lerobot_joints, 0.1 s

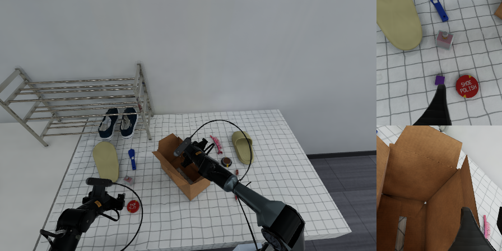R joints 39 94 -77 -40 29 16, 404 -36 255, 79 27 -55, 56 -68 46, 31. L joints -9 45 -41 -1 52 -1, 214 268 210, 60 -7 -79, -13 -99 -1, 78. Camera -73 -9 926, 67 -3 -74, -4 -100 1
{"right_j1.pos": 39.0, "right_j2.pos": 94.3, "right_j3.pos": -76.8, "right_j4.pos": -39.5, "right_j5.pos": 29.1, "right_j6.pos": 16.0, "right_grip.pos": 31, "left_j1.pos": -8.8, "left_j2.pos": 45.3, "left_j3.pos": -41.3, "left_j4.pos": -0.8, "left_j5.pos": 52.1, "left_j6.pos": -1.3, "left_grip.pos": 78}

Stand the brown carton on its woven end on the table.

{"right_j1.pos": 37.7, "right_j2.pos": 93.1, "right_j3.pos": -74.7, "right_j4.pos": -38.1, "right_j5.pos": 24.8, "right_j6.pos": 15.9, "right_grip.pos": 32, "left_j1.pos": -8.8, "left_j2.pos": 45.3, "left_j3.pos": -41.3, "left_j4.pos": -0.8, "left_j5.pos": 52.1, "left_j6.pos": -1.3, "left_grip.pos": 78}
